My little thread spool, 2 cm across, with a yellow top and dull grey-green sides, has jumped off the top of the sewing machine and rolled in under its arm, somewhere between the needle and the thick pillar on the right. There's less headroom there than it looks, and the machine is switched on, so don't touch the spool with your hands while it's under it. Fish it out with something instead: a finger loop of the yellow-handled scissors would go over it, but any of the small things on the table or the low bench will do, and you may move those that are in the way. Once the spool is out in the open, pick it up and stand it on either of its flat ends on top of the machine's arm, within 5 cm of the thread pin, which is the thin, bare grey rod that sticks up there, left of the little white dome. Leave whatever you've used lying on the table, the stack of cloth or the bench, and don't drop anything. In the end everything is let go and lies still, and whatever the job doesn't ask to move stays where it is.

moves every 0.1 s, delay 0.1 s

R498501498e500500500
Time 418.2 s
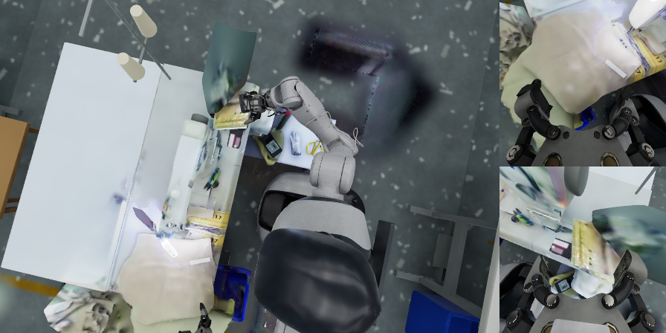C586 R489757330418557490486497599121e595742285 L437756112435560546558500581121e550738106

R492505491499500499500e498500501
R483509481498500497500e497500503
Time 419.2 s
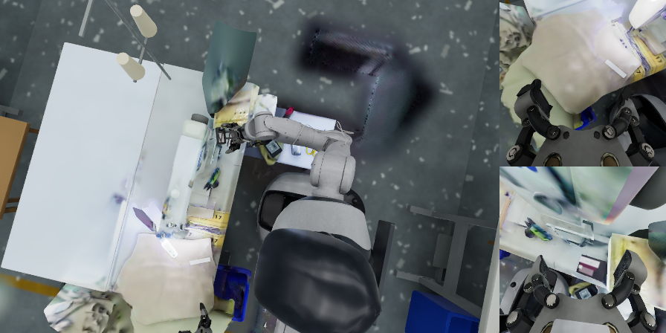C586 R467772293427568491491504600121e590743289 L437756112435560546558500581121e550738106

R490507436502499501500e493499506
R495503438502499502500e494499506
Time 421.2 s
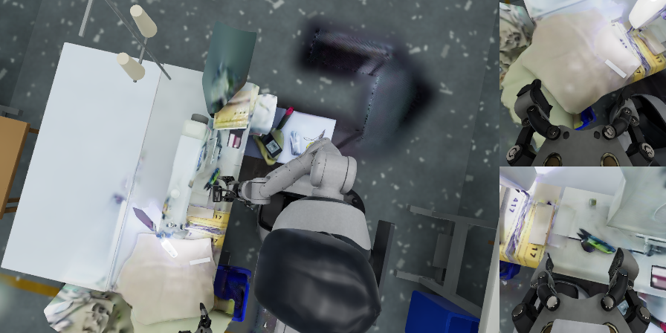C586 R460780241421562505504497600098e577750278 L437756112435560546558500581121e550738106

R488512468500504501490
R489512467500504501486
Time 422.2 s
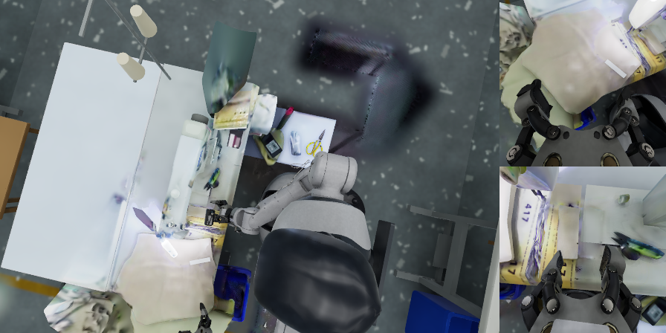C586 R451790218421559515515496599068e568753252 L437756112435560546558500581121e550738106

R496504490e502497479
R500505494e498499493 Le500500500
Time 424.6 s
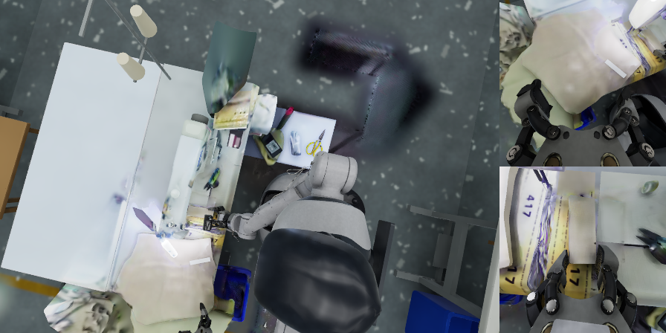C586 R448799211421559514516497599048e564752246 L437756112435560546558500581121e550738106

R500501500500500500460
R500501500500500500460
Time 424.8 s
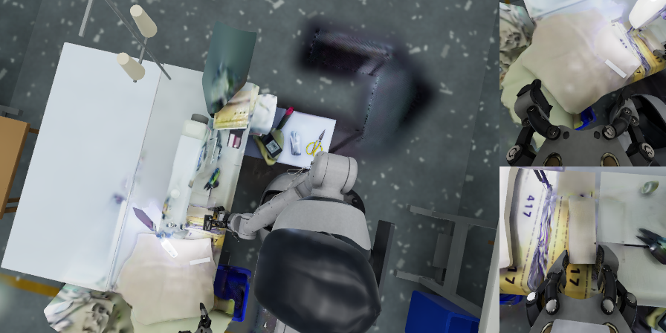C586 R448799211421559514516497599048e564752246 L437756112435560546558500581121e550738106

R502488504
R504475508
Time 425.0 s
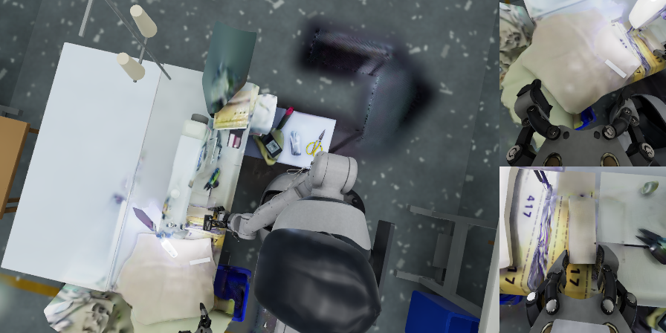C586 R448799212421559514516497599048e564752246 L437756112435560546558500581121e550738106

R502479506e509500498
R501492502e507499494
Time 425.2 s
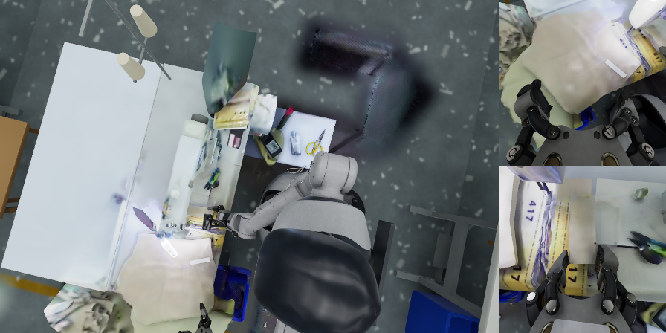C586 R448793213420559514515497599048e566753246 L437756112435560546558500581121e550738106

R503501500
hold
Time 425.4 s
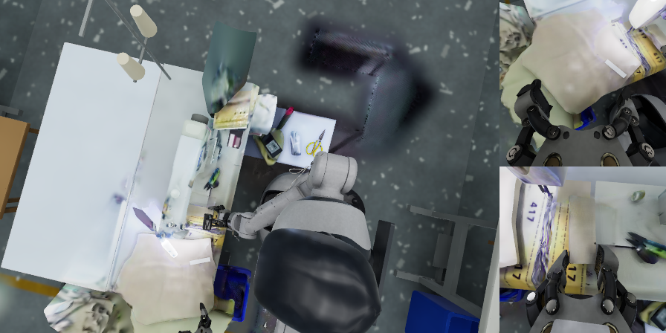C586 R449794213421560514515497599048e567752246 L437756112435560546558500581121e550738106

hold
R499498500
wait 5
R501498507507499498490
R502496514515499496490
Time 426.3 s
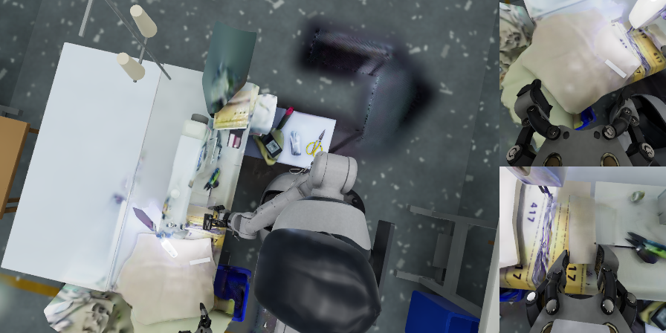C586 R449793214422560516515493599048e566752246 L437756112435560546558500581121e550738106

R501493517518498495490
R501493517518497495490
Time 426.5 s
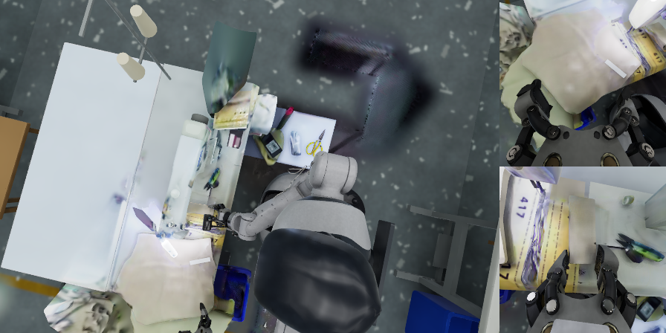C586 R450792218424560523514480597048e564753247 L437756112435560546558500581121e550738106

R501494517518497496490e495500501
R501494517518497496490e496500500
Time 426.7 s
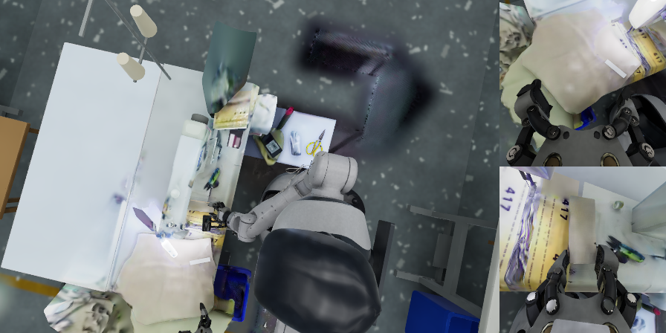C586 R450790221425559528511469595048e563753248 L437756112435560546558500581121e550738106

R503496516517498494490
R502496517517498495490
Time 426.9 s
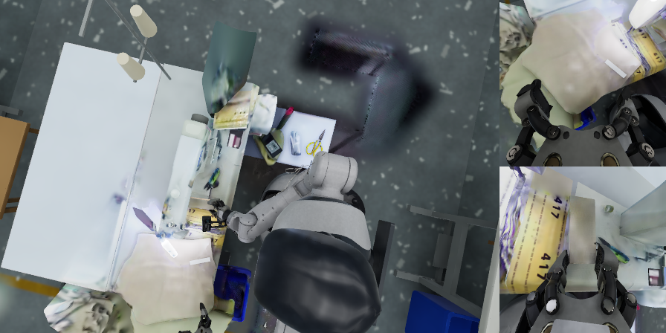C586 R450789225426558534508457590048e562753248 L437756112435560546558500581121e550738106

R501495517517498495490
R502496518518498495490
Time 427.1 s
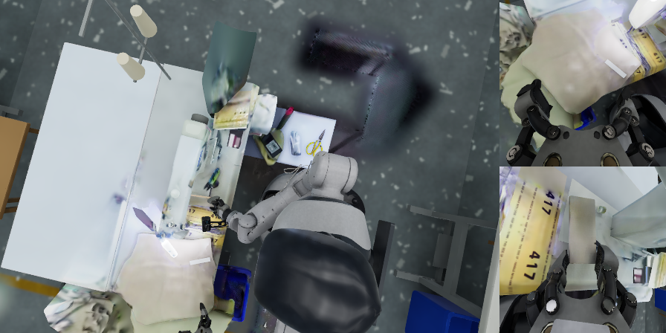C586 R451788228428556540505446584048e561753248 L437756112435560546558500581121e550738106

R502496518519497495490e502499495
R502497518519497495490e505499492
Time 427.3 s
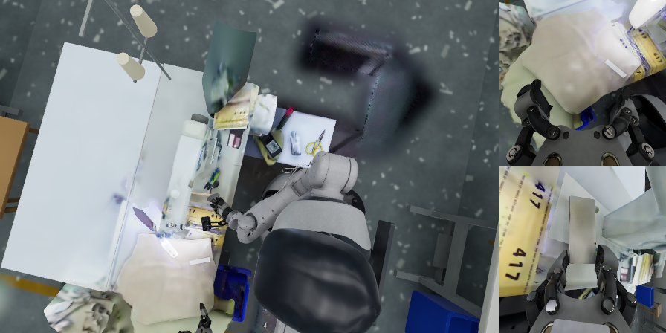C586 R451786233428551548501432573048e560753248 L437756112435560546558500581121e550738106

R503501517517499494490
R502501518517499494490
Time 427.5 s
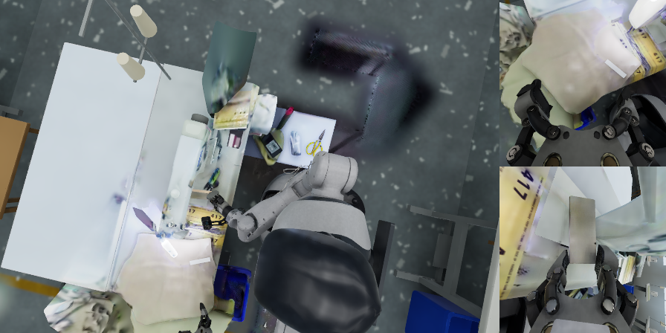C586 R452786236430548553497424564048e560753247 L437756112435560546558500581121e550738106

R500500519518498495490e501500497
R499500519518497495490e502500497
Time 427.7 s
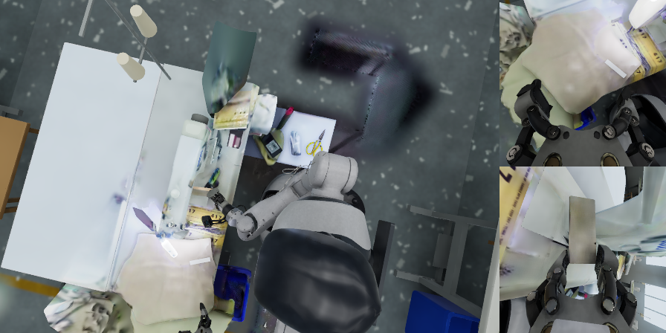C586 R451785239430544557494418556048e560753247 L437756112435560546558500581121e550738106

R502505518517498494490
R500504518518498494490
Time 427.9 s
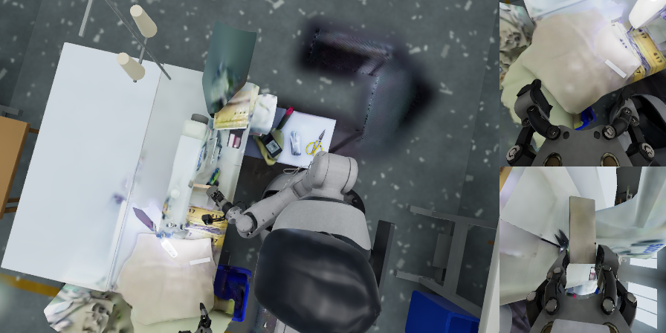C586 R451785243431539561490412546048e560752247 L437756112435560546558500581121e550738106

R499503513511499497490
R499502511509499498490
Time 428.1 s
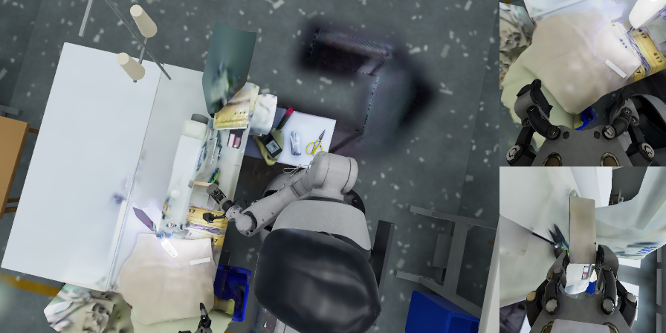C586 R451786246431535564486408536048e559753248 L437756112435560546558500581121e550738106

R499502511512499497490
R499503512512499497490
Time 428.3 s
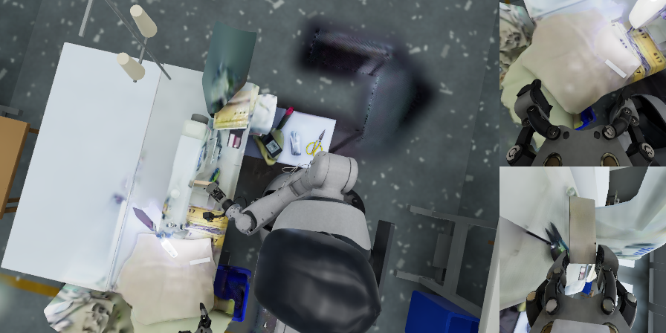C586 R451786247431532565484406529048e559753249 L437756112435560546558500581121e550738106

R499502508507499498490
R499501508506500498490
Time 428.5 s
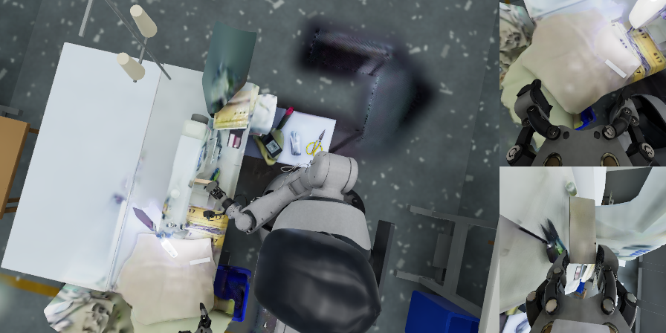C586 R451786249431529567482404523048e558753250 L437756112435560546558500581121e550738106

R499501508507500498490
R499502508507499498490
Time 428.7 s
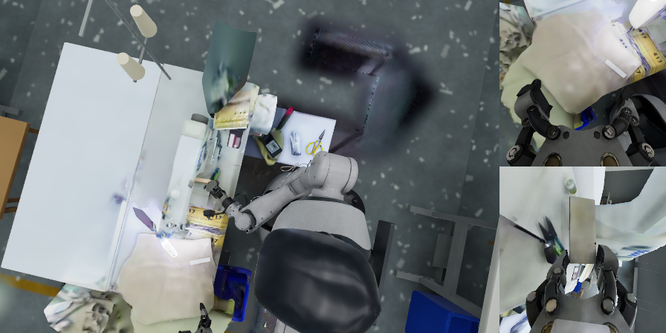C586 R451786250432527568481404519048e557753251 L437756112435560546558500581121e550738106

R499502508507499498490
R499501509508499498490
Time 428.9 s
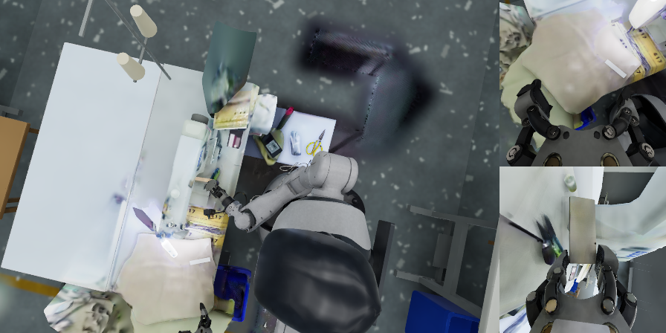C586 R451786252431525568479403514048e557753251 L437756112435560546558500581121e550738106

R500501507505500499490
R500501504
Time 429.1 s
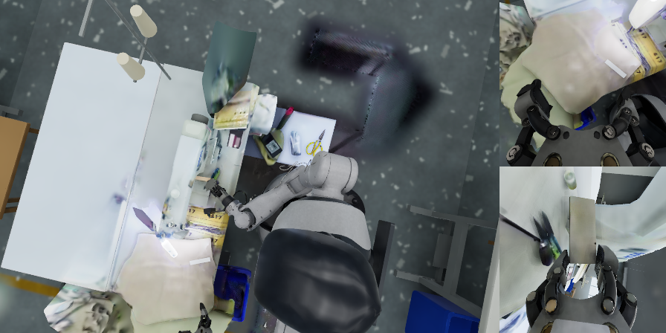C586 R450787253431522569478403509048e556753252 L437756112435560546558500581121e550738106

Re496500506
Re496500506
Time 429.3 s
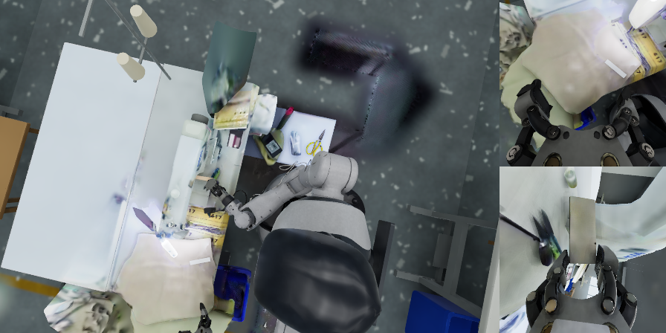C586 R450787253432522569478403510048e556753253 L437756112435560546558500581121e550738106

hold
R500500502
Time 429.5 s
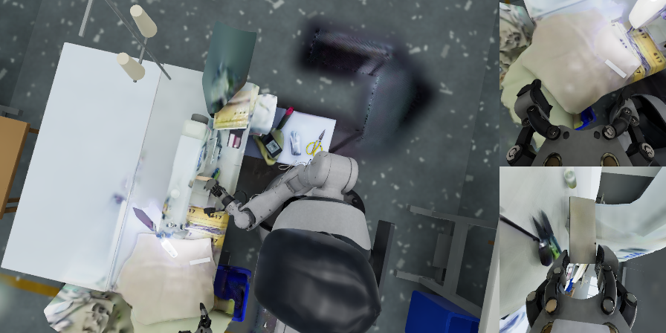C586 R450787253431522569478403509048e555753253 L437756112435560546558500581121e550738106

hold
hold
hold
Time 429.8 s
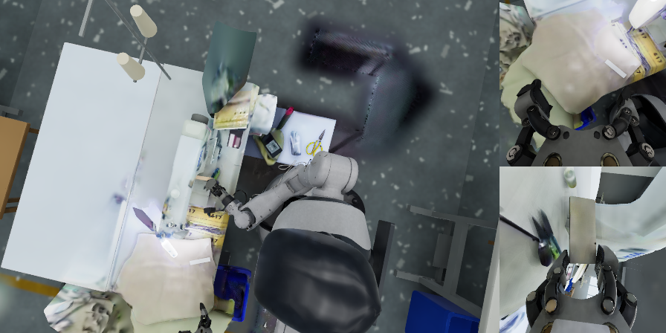C586 R450787254431522569478403509048e555753253 L437756112435560546558500581121e550738106

hold
hold
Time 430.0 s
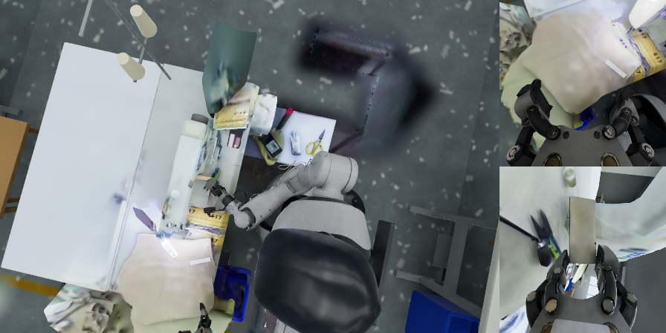C586 R450787254431522570478403509048e555753254 L437756112435560546558500581121e550738106

R492501502
R484501504499500499490
R479500504498501499490
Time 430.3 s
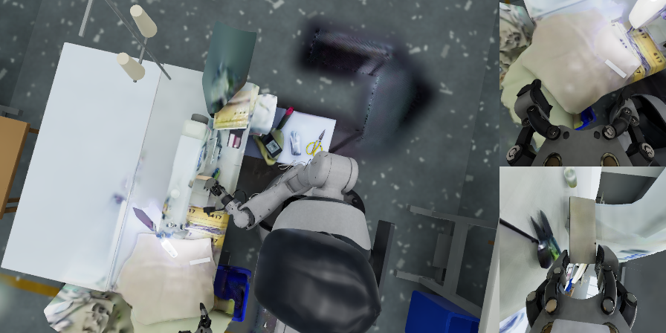C586 R448787255432522570477403509048e553752253 L437756112435560546558500581121e550738106

R479499503
R480500503498500500490
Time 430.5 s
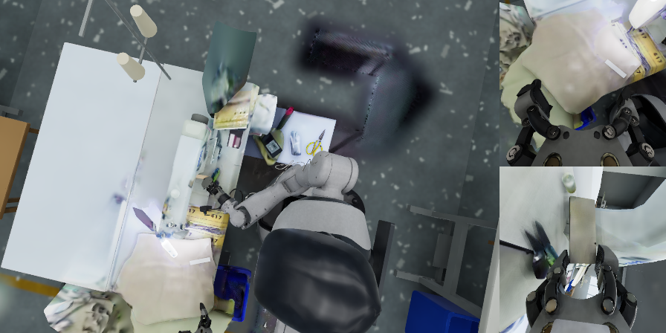C586 R445787256432523570477403510048e551752253 L437756112435560546558500581121e550738106

R482500503498500499490
R488499498499499500490
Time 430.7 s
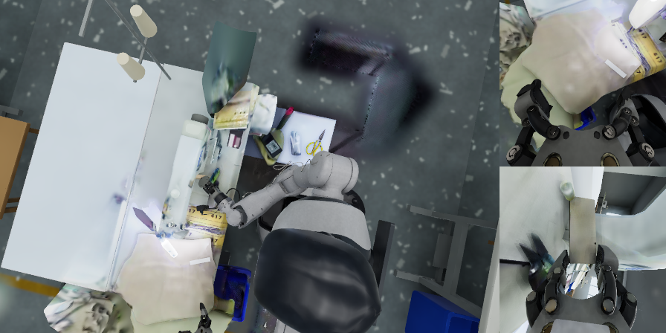C586 R441788256432524570477403511048e548751252 L437756112435560546558500581121e550738106

R494499493499498500490
R497500493499491500490
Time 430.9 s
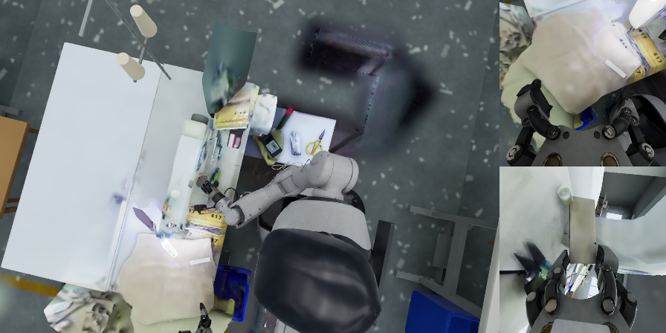C586 R439788256432525569476404512048e547751252 L437756112435560546558500581121e550738106

R497500494499485500490
R500501499500483500490
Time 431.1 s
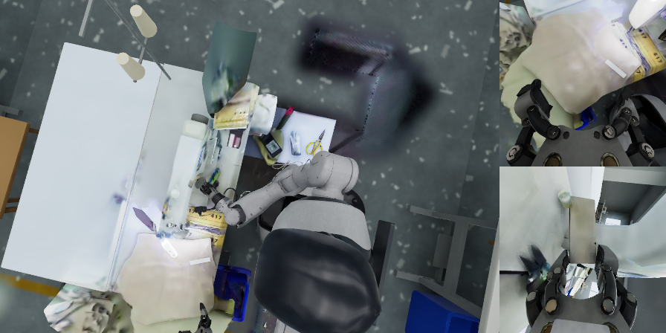C586 R437787254427525563476404511048e548751255 L437756112435560546558500581121e550738106

R500501499501483500490e514502540
R500500499501483500490e510499542
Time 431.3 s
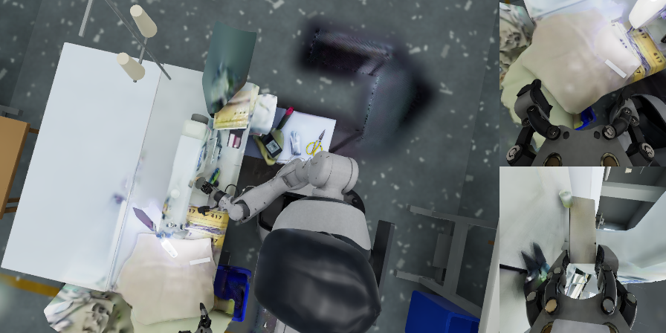C586 R437788253420526554474404508048e552752261 L437756112435560546558500581121e550738106

R498499499501481500490
R498499499501482500490
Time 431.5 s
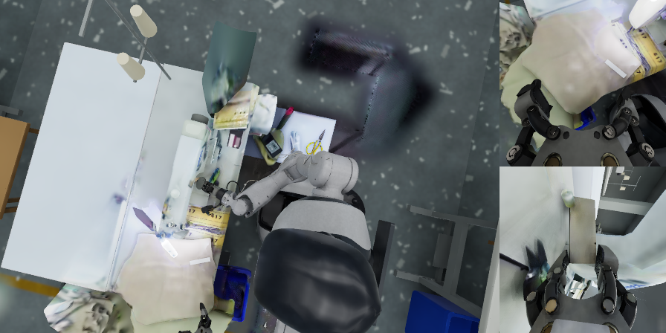C586 R436788252412526540473404504048e554752271 L437756112435560546558500581121e550738106

R499499499501482500490
R500500498500482500490
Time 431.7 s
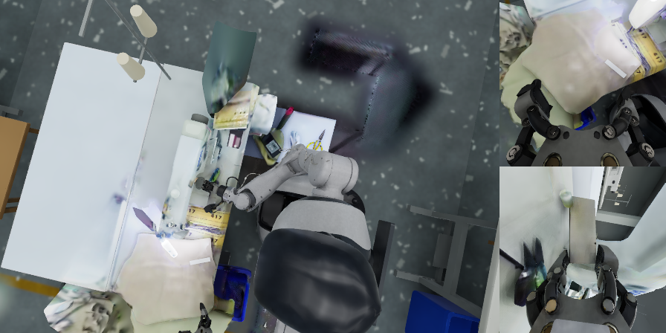C586 R436787252408525531474404501048e556751276 L437756112435560546558500581121e550738106

R501500499500482500490
R500500499501483500490
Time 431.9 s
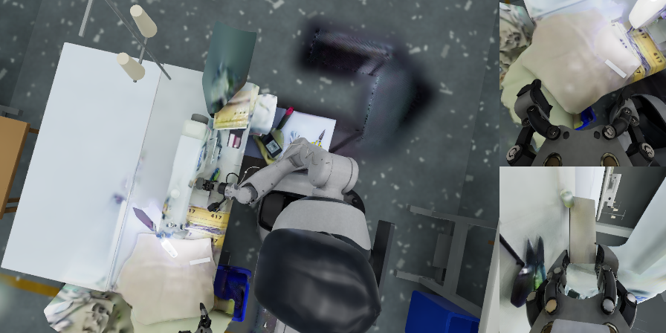C586 R436788251405526519473404497048e558749283 L437756112435560546558500581121e550738106

R499499499501482500490
R500499499500482500490
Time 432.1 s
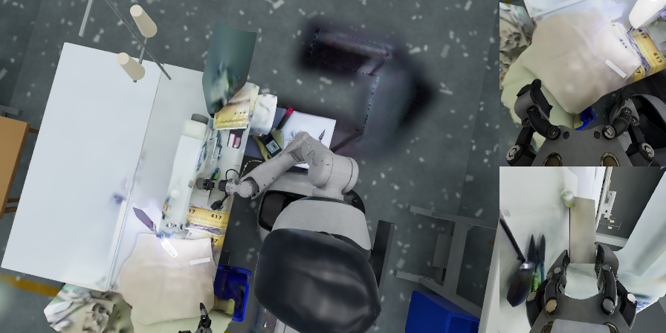C586 R436788250404526506474404494048e559747289 L437756112435560546558500581121e550738106

R500499499501483500490
R507498493501490501490
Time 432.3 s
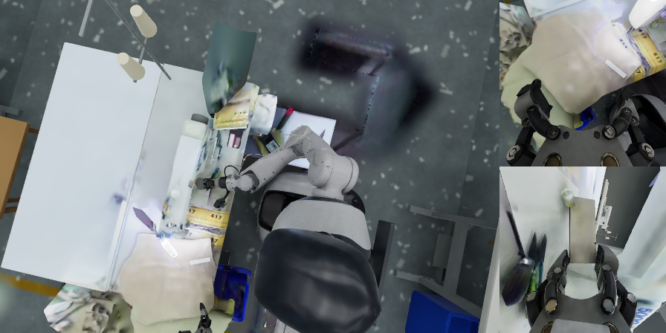C586 R436788249404526494475404491048e559744294 L437756112435560546558500581121e550738106

R514499487500497501490
R519500480
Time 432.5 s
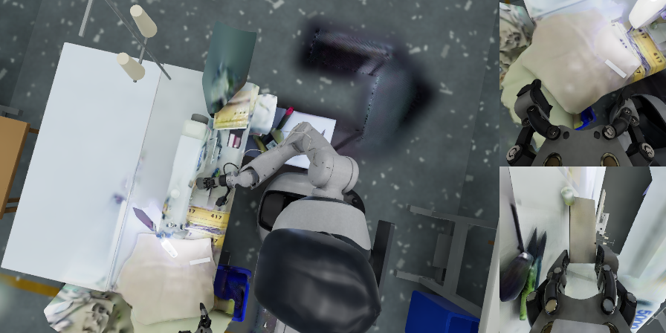C586 R437787248404525489476404488048e560743296 L437756112435560546558500581121e550738106

R520501479
R519500477
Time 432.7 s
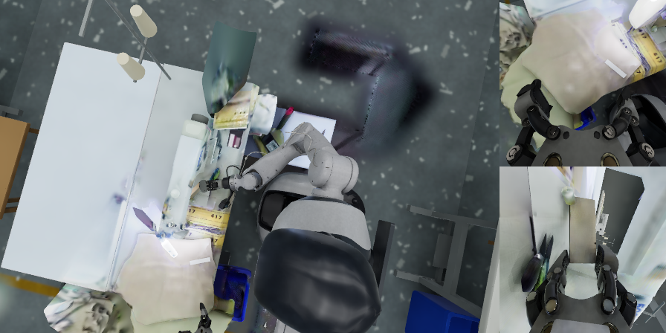C586 R441787244404525489477403488048e562744296 L437756112435560546558500581121e550738106

R519500477
R520500477
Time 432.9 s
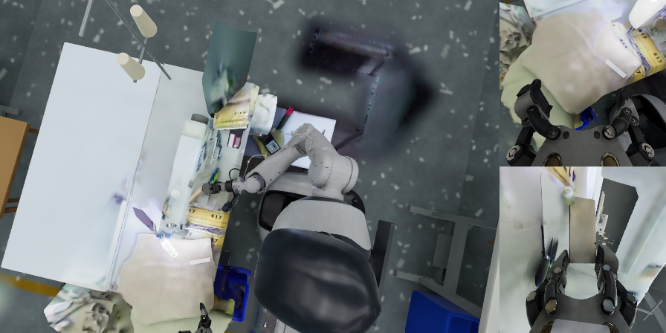C586 R444788241404525489477403488048e563744295 L437756112435560546558500581121e550738106

R520500478
R520500478
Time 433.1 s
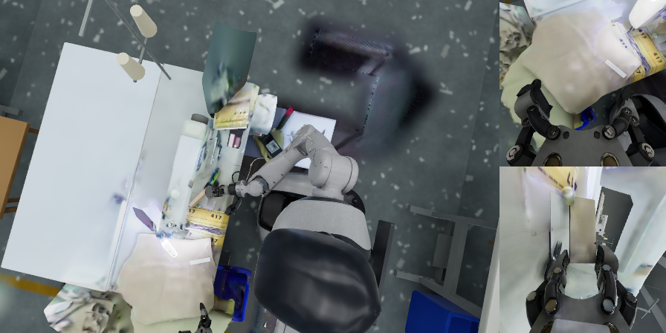C586 R449788236404525489477403488048e565745294 L437756112435560546558500581121e550738106

R519500478
R519500477
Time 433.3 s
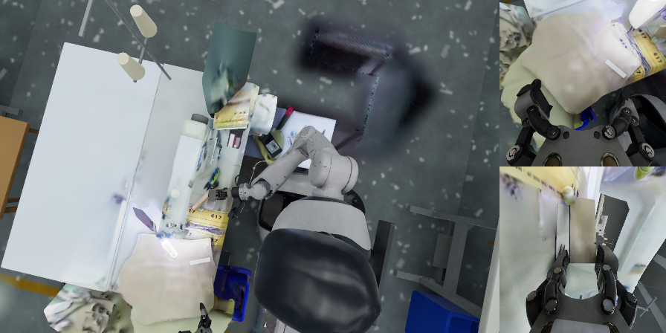C586 R451788234404525489477403488048e566745293 L437756112435560546558500581121e550738106

R518500478
R512499485e498500500
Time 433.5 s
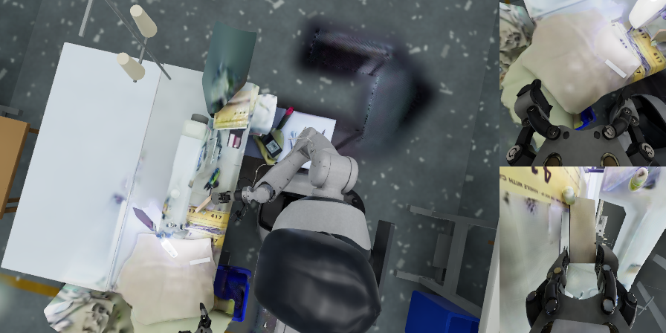C586 R455788230404525489477403488048e567746291 L437756112435560546558500581121e550738106

R509499489e495499502
R507498491
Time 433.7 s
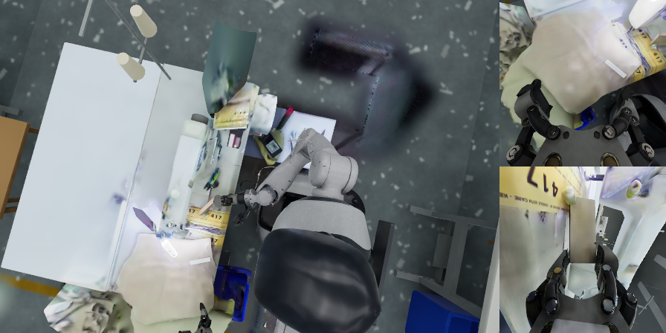C586 R457788227404525489476404489048e567746291 L437756112435560546558500581121e550738106

R502498496
R497498501
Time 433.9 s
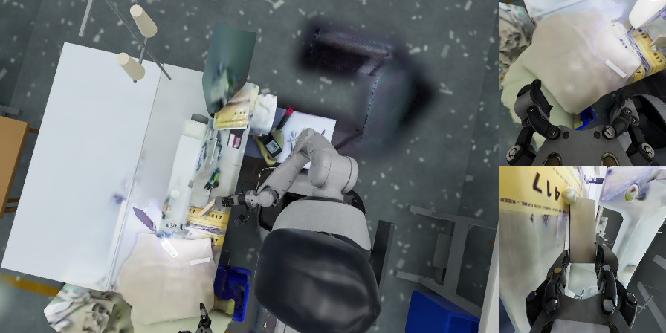C586 R458788226404525488476404489048e567746291 L437756112435560546558500581121e550738106

R494490504
R492483507
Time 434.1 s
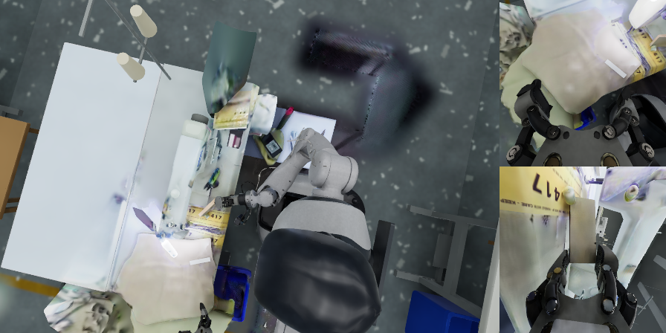C586 R457787227404526488476404489048e567746292 L437756112435560546558500581121e550738106

R495486504e494496508
R498494501e495497505
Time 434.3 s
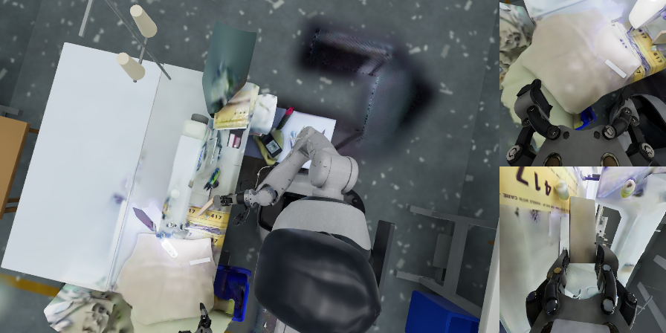C586 R456784228404525489476404489048e566745293 L437756112435560546558500581121e550738106

R500498499
R500498499
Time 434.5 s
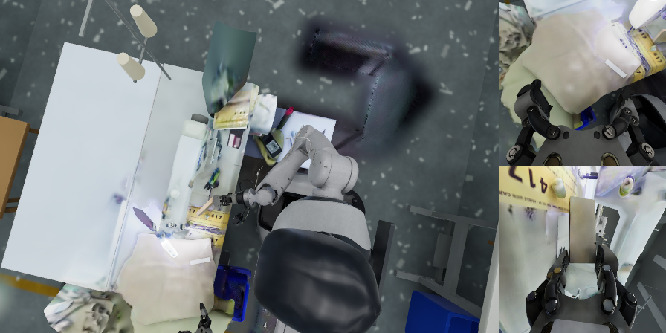C586 R456784228404525488476404489048e565745294 L437756112435560546558500581121e550738106

R500498499
hold
